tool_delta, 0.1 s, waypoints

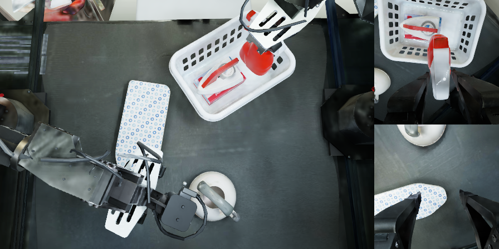R -78 589 -22, 18 98 -9, -40 -1 -92, 52. L 151 496 255, -8 99 10, 74 -1 67, 31. Camera 773, -1 98 19, 100 1 0

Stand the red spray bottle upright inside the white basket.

R500500500500500500501 L517526506500501507469
